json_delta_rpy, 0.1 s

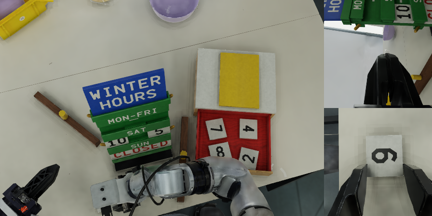R 185 97 30, 1 56 -83, 100 0 1, 41. L 245 180 195, 58 -81 -13, -22 0 -98, 0. Camera 77 9 939, 30 -8 -95, -24 -97 0

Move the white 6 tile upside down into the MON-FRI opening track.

{"right": {"position": {"x": 1.8, "y": -13.8, "z": -1.4}, "rotation": {"roll": -0.2, "pitch": -0.4, "yaw": 2.6}, "grip": 0.00}}
